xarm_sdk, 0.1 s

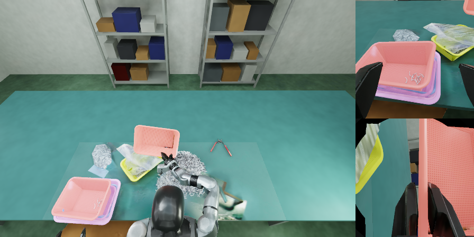R 398 94 192, 74 66 -12, 24 -10 97, 9. L -27 397 319, 95 16 -27, 15 -99 -6, 82. Camera -75 -26 1082, 66 3 -75, 4 -100 0
right.set_servo_cartesian([397.8, 93.9, 191.9, 96.8, -13.2, 129.9])
right.set_gripper_position(93)
left.set_servo_cartesian([-27.2, 396.6, 318.8, -167.1, -74.0, -4.0])
left.set_gripper_position(850)

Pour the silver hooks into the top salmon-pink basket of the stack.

right.set_servo_cartesian([403.9, 31.2, 176.9, 101.4, -30.1, 119.0])
right.set_gripper_position(0)
left.set_servo_cartesian([-27.2, 396.5, 318.6, -167.0, -74.1, -4.1])
